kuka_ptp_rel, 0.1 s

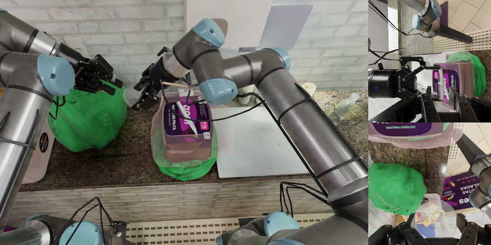R joints 107 -99 96 -103 -48 -66, 364 131 458, 0 70 -71, -100 0 0, 76. L joints 79 -108 94 -87 -134 -16, 363 181 513, 0 -71 -71, 1 71 -71, 36. Camera -91 -1 981, 56 -2 -83, -5 -100 0

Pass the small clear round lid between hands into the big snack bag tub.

R: PTP_REL {A1 -0.01, A2 0.02, A3 -0.06, A4 0.05, A5 -0.01, A6 0.02}
R: GRIP(36.4)
L: PTP_REL {A1 -0.42, A2 -0.22, A3 0.76, A4 -0.94, A5 0.09, A6 -0.56}
